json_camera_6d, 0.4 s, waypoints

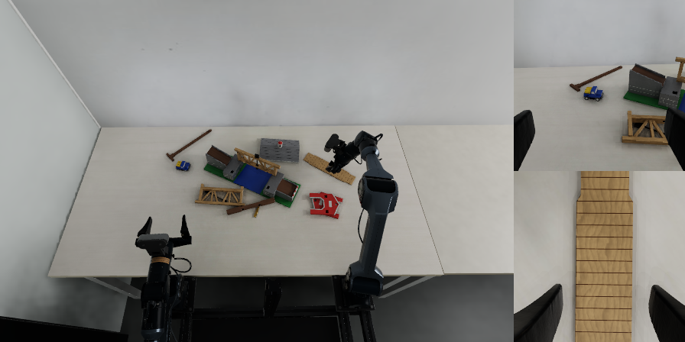R 321 -33 1223, -30 31 90, 57 -70 43, 68. L -286 160 920, -7 -76 64, 100 -3 8, 100. Camera 1070, -1 -53 -85
{"right": {"position": [0.321, -0.033, 1.223], "rotation": [-0.767, -0.641, -0.034, 0.567, -0.702, 0.431], "gripper": 0.068}, "left": {"position": [-0.286, 0.160, 0.920], "rotation": [0.040, -0.647, -0.762, 0.997, -0.029, 0.077], "gripper": 0.100}}

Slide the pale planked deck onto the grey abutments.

{"right": {"position": [0.319, -0.027, 1.233], "rotation": [-0.769, -0.638, -0.038, 0.565, -0.706, 0.427], "gripper": 0.067}, "left": {"position": [-0.286, 0.160, 0.920], "rotation": [0.040, -0.647, -0.762, 0.997, -0.029, 0.077], "gripper": 0.100}}
